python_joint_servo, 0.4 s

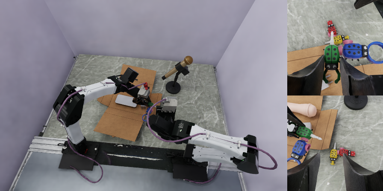R joints 73 56 45 -45 60 50, 188 -137 192, 92 3 -40, 4 -100 1, 40. L joints -39 103 74 -26 58 54, 254 -58 154, -26 -87 -42, -94 33 -9, 26. Camera -173 -46 924, 53 2 -85, 8 -100 2
right.servo_j([1.274, 0.980, 0.786, -0.782, 1.046, 0.874])
right.gripper.move(0.040)
left.servo_j([-0.688, 1.794, 1.295, -0.452, 1.009, 0.935])
left.gripper.move(0.026)

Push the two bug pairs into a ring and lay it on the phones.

right.servo_j([1.263, 1.075, 0.581, -0.575, 1.084, 0.972])
right.gripper.move(0.039)
left.servo_j([-0.625, 1.948, 1.477, -1.001, 1.142, 1.413])
left.gripper.move(0.000)
